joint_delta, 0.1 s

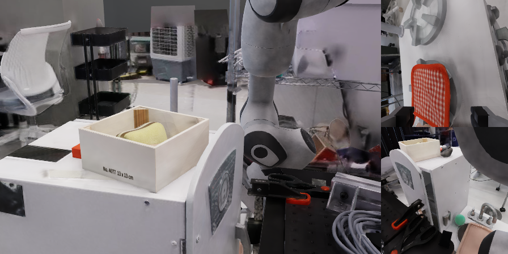R joints -42 90 -10 -78 130 140 -21, 375 -426 -310, 66 -11 -74, -73 12 -67, 56. Camera 215 527 242, 26 -91 -33, -96 -28 0

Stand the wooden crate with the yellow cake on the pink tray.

R506393504386496495488501
